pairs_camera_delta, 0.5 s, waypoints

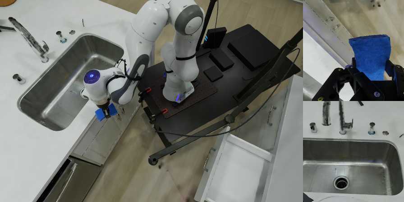R -259 62 1011, -5 47 88, 39 82 -42, 58. Camera 1230, 0 -43 -90

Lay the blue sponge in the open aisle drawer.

position x=+132 y=+110 z=-44 rotation rx=-1.4 ry=-22.9 rz=-14.5 grip=-39
